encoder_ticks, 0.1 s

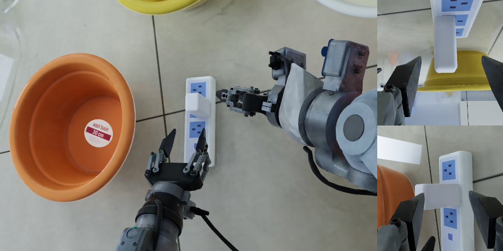R joints -39 54 -31 71 97 -27 -9, 455 -29 115, 30 74 -60, 4 -64 -77, 42. L joints 49 -65 52 -86 127 12 66, 393 50 98, 81 4 -59, -4 100 1, 55. Camera 301 -201 716, 16 37 -92, 7 -93 -37
1605,2661,1690,2851,3154,1736,1943,42,2610,1305,2634,1069,3494,2185,2797,55

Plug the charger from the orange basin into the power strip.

1605,2661,1690,2851,3154,1736,1943,42,2619,1319,2640,1026,3506,2180,2820,56
